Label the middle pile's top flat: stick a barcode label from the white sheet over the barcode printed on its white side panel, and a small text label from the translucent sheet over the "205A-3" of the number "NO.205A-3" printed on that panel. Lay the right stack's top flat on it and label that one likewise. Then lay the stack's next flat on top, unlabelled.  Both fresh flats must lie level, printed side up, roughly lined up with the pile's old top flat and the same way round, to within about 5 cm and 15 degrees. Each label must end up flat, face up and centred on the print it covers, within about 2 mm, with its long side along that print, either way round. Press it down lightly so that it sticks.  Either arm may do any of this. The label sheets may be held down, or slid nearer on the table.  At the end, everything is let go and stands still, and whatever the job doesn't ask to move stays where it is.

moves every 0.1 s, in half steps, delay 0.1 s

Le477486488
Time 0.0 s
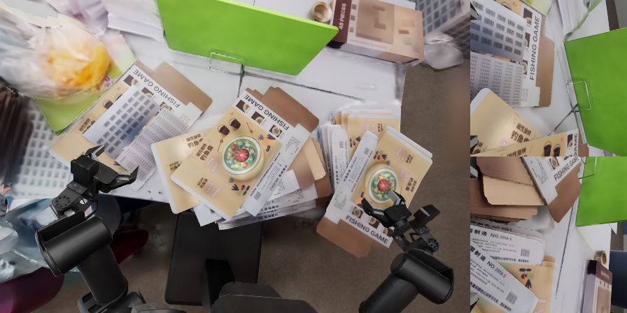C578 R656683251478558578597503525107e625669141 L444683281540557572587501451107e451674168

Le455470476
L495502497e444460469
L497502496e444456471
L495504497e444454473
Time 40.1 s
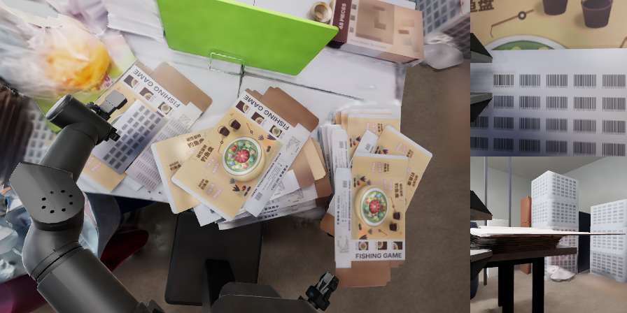C578 R640725163573501568501600498034e594643103 L418728304501600500581500441033e435623240

R521492584506564499500e472584562
R515494587506558499500e504594577
R520494576506534499500
R527494560506514501500
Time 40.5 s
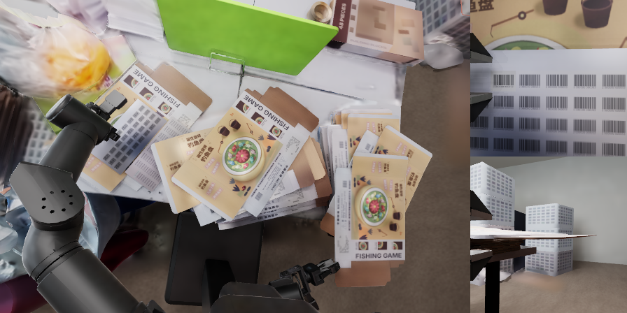C578 R643724177595500531501600498034e587657113 L418728304501600500581500441033e435623240

R534500532
R536498528e550518516
R524498518502500498466e546510508
R509494515502496498466
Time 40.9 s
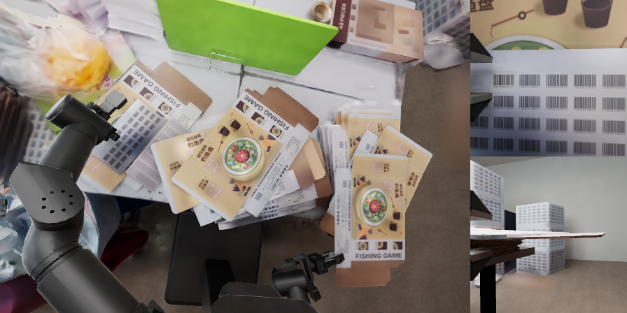C578 R649724183597500526500600499028e591663119 L418728304501600500581500441033e435623240

R499500504500498500478
hold
hold
hold
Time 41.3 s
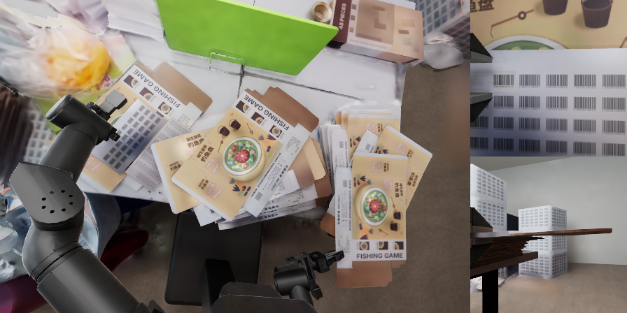C578 R650723185596499527501600500005e593663119 L418728304501600500581500441033e435623240

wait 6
R500478498
R500454498502500498496
R500428498503498495496
R500414500503494493497e539464467
R499408514505486493497e555462468
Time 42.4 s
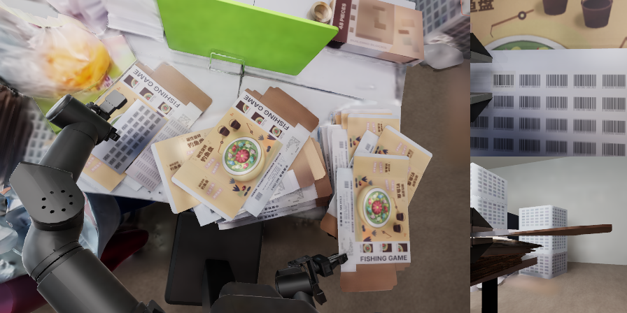C578 R649715183596500528501600498005e595659115 L418728304501600500581500441033e435623240

R493412530505480495497
R481430552504470497497
R474446572504460499497
R470458585504452499497
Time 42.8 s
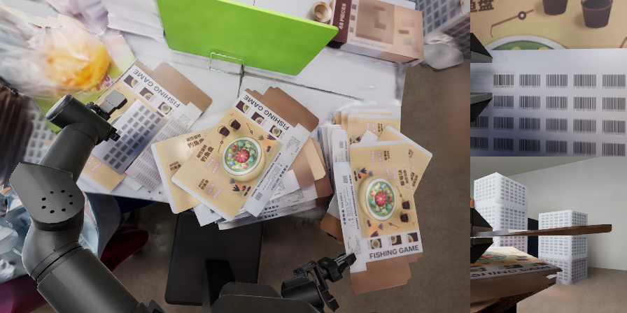C578 R647702190590499544502600499005e608652111 L418728304501600500581500441033e435623240

R467462589504450499497
R466472591504448499497
R466478591506448499497
R467482589506448499497e578478539
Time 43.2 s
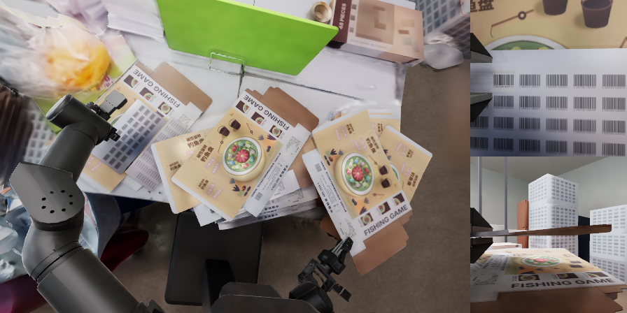C578 R640698207569501572501600498005e628648116 L418728304501600500581500441033e435623240

R465484590508448499497e572476542
R466486583506448497497
R467484587506448497497
R467484587506448499497
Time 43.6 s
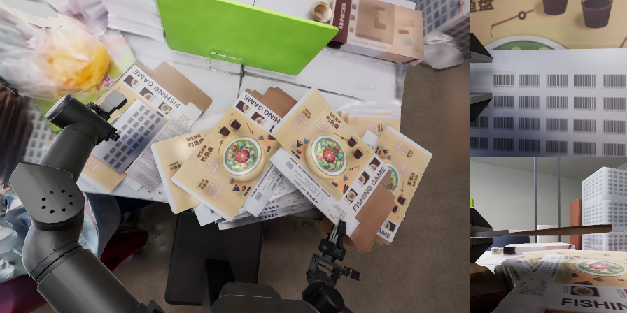C578 R633698223538501592500600499005e643642125 L418728304501600500581500441033e435623240

R467484587508448499497
R469482587508450499497e549472560
R467482587506450499497e541474558
R469480587506450499497
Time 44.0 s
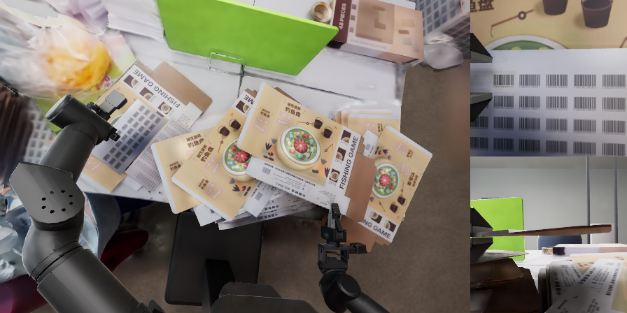C578 R626698239503501600499600499005e656636138 L418728304501600500581500441033e435623240

R469480587508448499497
R469480589508448499497
R469480587508450499497
R471478588508450501497
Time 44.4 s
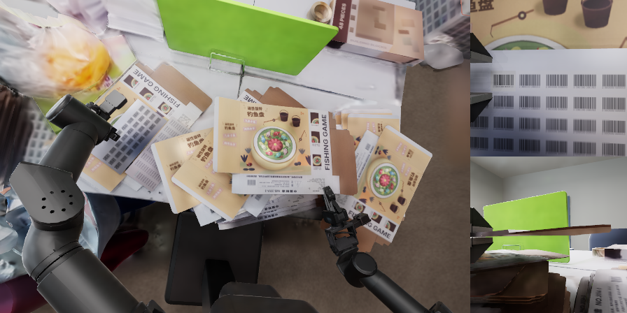C578 R619698255466501594500600499005e661635151 L418728304501600500581500441033e435623240

R471478590508450501497
R474480592508452501497
R472478594507452503497
R470480595507452503497
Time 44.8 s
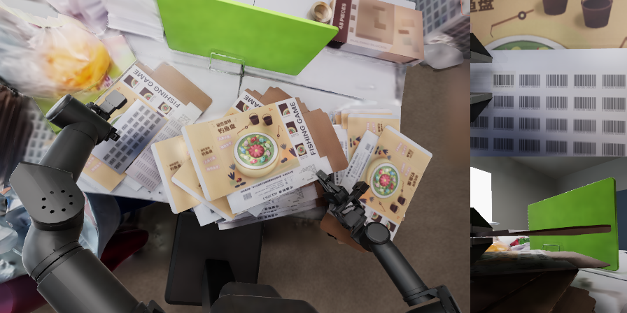C578 R612699269434501575500600498005e658643166 L418728304501600500581500441033e435623240

R473478596506452501497
R471478599506452501497
R472480594507458503497
R478474571505474503497
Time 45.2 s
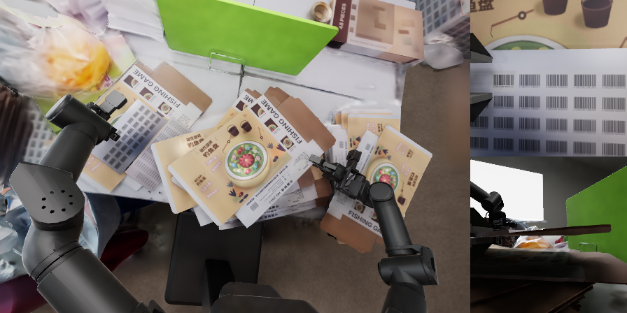C578 R606701284412501547501600499005e647650196 L418728304501600500581500441033e435623240

R489474539502490502497
R500484512
R496488503
R494486501
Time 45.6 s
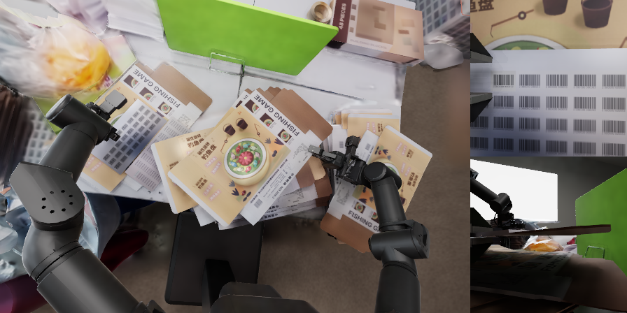C578 R605700291408502540502600500005e639647213 L418728304501600500581500441033e435623240

R494486503
R494488503
R496492503
R496494501
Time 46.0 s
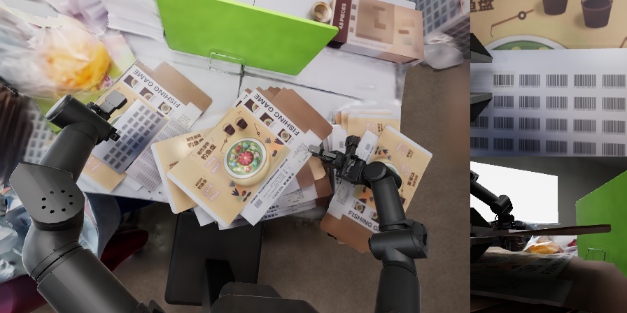C578 R605699291408500540500600501005e639647213 L418728304501600500581500441033e435623240

R498496500
hold
hold
hold
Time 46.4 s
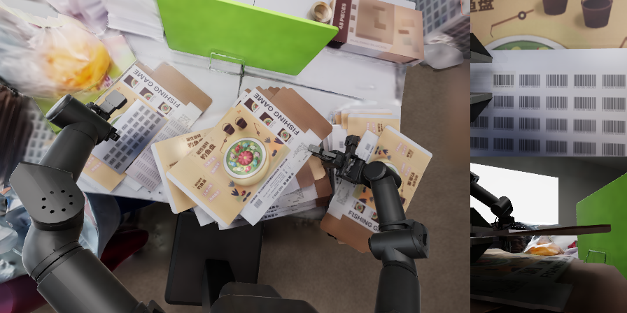C578 R604698291408499540500600501005e638647213 L418728304501600500581500441033e435623240

R498514500497502496497
R494526501497502494497
R494528499497500492497
R494528499496500491497
R498524502493500483514
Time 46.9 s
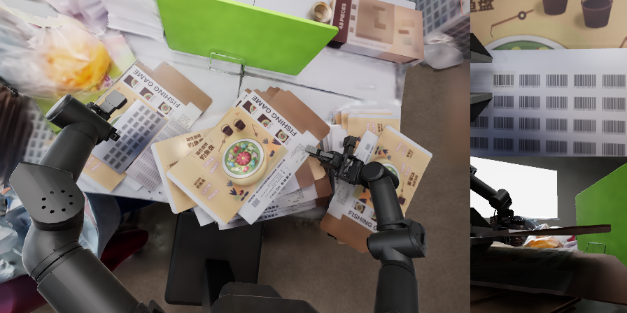C578 R604702291409505540504600499005e638647213 L418728304501600500581500441033e435623240

R496518503490500479513
R496508503489500472518
R496508501485500464510
R496504499485498462513
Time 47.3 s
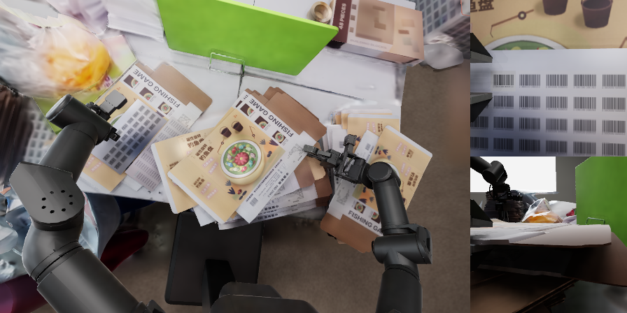C578 R603707292412525540523597490021e642647209 L418728304501600500581500441033e435623240

R494504499483498462509
R500506498485500464510
R506506497486500466506
R525506490490500475500
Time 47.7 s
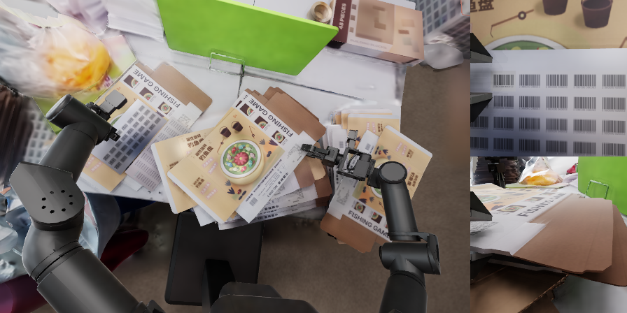C578 R603708292422553534548585479034e647645205 L418728304501600500581500441033e435623240

R536500483495498485500
R547476481496500491500
R542448484
R529464493
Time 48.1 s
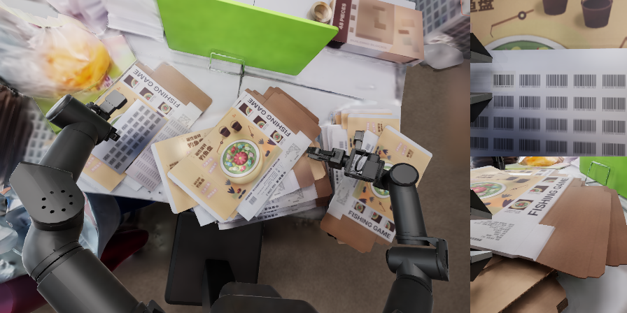C578 R609705288427561531555579475035e650643202 L418728304501600500581500441033e435623240

R512490498
hold
R500504498
R500504498
R502504498
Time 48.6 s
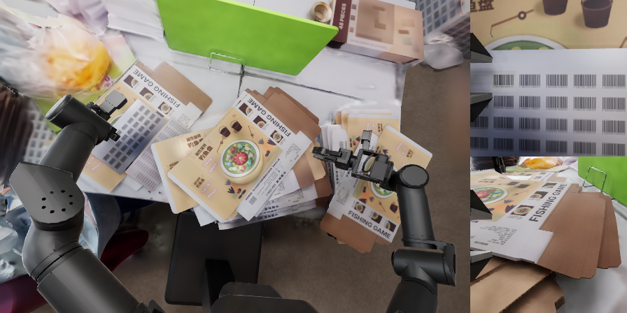C578 R611702288427561532556579476035e652641201 L418728304501600500581500441033e435623240

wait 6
R498502500e500502500
R490502502504498499500e498506498
R480502502508496501500e495512495
R468500502511492504500e493518495
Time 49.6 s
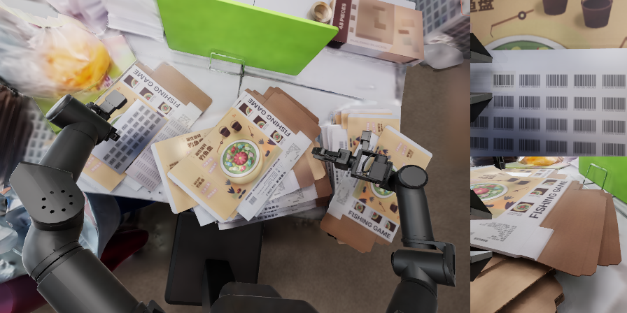C578 R611703287428562532557579477035e652642200 L418728304501600500581500441033e435623240

R462502501513492504500e489522494
R456498502515490503500e488526488
R453498500519490503500e485532484
R454492502523490504500e484534478
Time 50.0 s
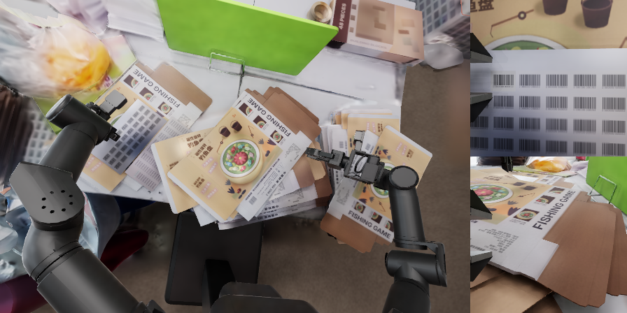C578 R604703288426558534558581489035e650646198 L418728304501600500581500441033e435623240

R458490503527492503500e483538475
R464486504529492503500e481540471
R472482503531494501500e480540467
R483478505533496500500e479540461
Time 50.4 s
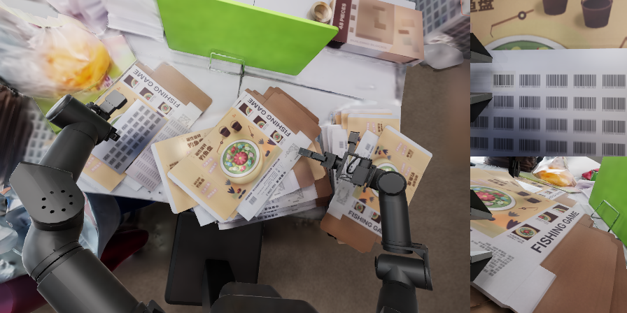C578 R597702289423551539558581508035e646654193 L418728304501600500581500441033e435623240

R496476503534498498500e476542456
R510476500533502494500e475540450
R526472495533504492500e476538445
R543472488533506490500e473536442
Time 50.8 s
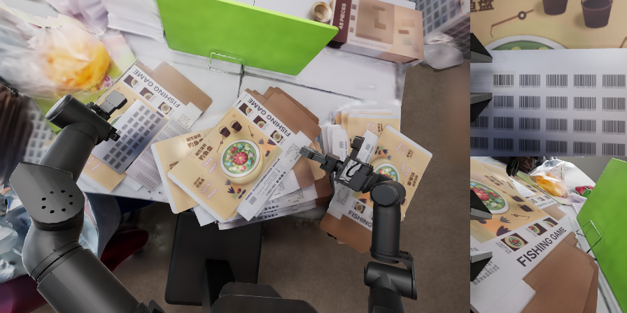C578 R598698289425544550562573528035e642661184 L418728304501600500581500441033e435623240

R558474484532508486500e473532438
R571476475529510481500e474528434
R580476468524512477500e474524432
R588478458522514476500e472520432
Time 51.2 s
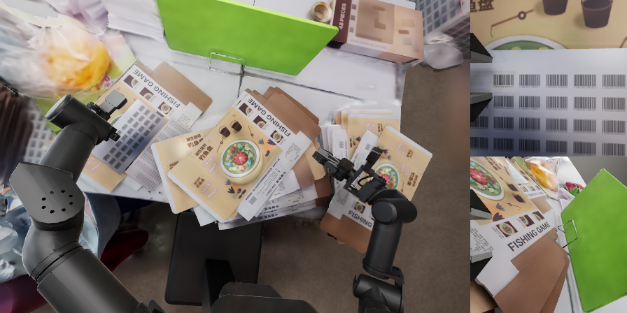C578 R612693286434541563573557539035e637667171 L418728304501600500581500441033e435623240

R594480447517514473500e471516430
R597484438513514471500e474510432
R596482434511514470500e474506434
R591484429507514470500e474502436
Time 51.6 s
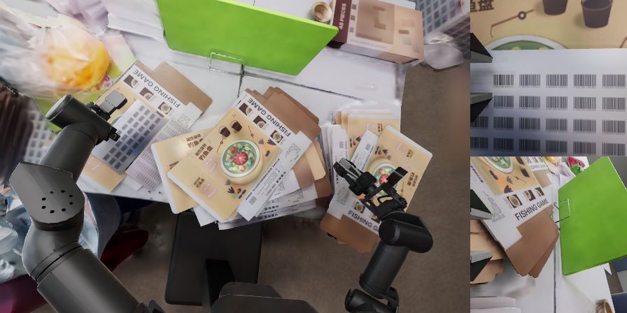C578 R631689275450545574586535537035e632670158 L418728304501600500581500441033e435623240

R584484426503514471500e477498441
R576486427499512472500e478496447
R565484433497510474500e482496455
R555484441498508478500e483494460
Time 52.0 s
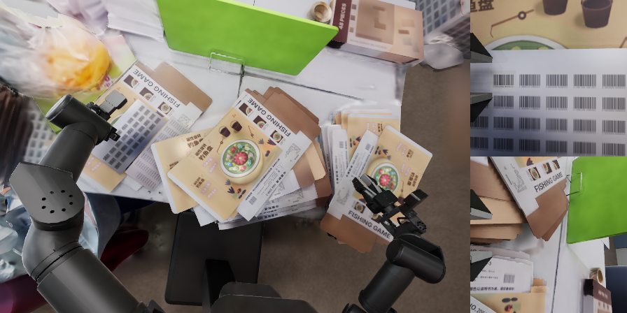C578 R648686261468553578594515529035e627670147 L418728304501600500581500441033e435623240

R542488450499508482500e486496468
R530492462498506488500e488496476
R516496477497502494500e494498487
R506498491e497500496
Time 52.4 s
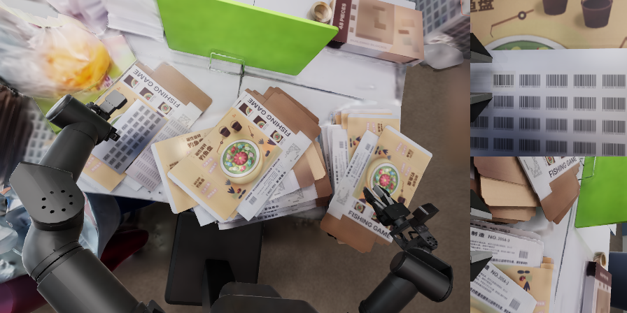C578 R656683252478558578597504525035e625669141 L418728304501600500581500441033e435623240

hold
hold
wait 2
L512516510
L526530520
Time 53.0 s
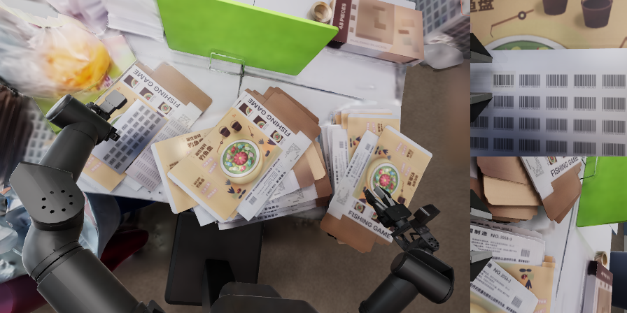C578 R656683252478558578597503525035e625669141 L418729304500600500581500441033e435624240

L523530514
L507520503
L493512497
L500510500
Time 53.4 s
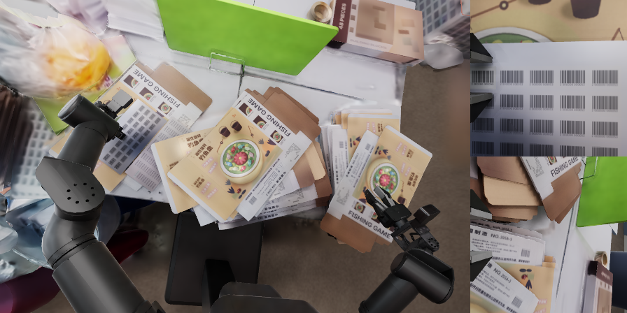C578 R656683251478558578597503525035e625669141 L421733306500600500581500441033e440628243

L502504502500500500488
L502502500500500500488
L500500500500500500491
hold
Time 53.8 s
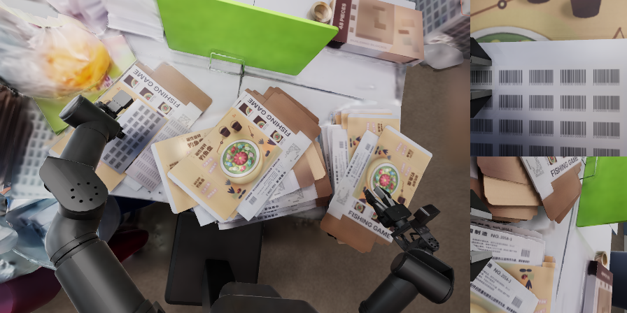C578 R656683251478558578597503525035e625669141 L421734306500600500581500441025e441629243

hold
hold
L500502498500500500506
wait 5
L504474497
L507450495
L521422494
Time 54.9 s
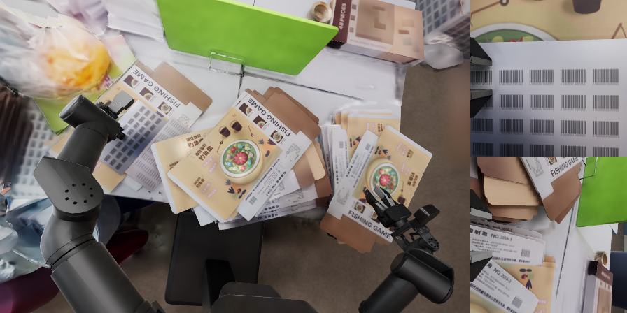C578 R656683251478558578597504525035e625669141 L422732305500600499581499441025e439626242

L538410485
L561402479
L572400473502502498500
L587418466
